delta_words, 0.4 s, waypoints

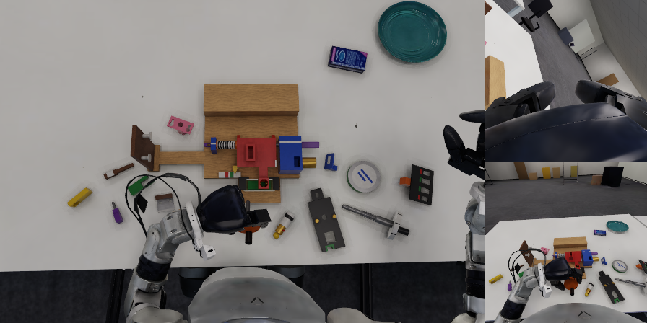R 302 470 162, -80 4 60, 30 -84 46, 21, tips -19 65 119, -19 102 118, -53 46 56. L 10 740 27, 41 89 -21, 91 -38 17, 54, tips 12 52 125, 16 122 124, 51 52 62. Camera 832, 0 98 22, 100 0 0

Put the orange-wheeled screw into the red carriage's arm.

R right 0 tipaway 0 open 7t500501500i500500500 L right 25 up 56 away 38 tipnear 14 ccw 15 tipright 19 close 15i500500500
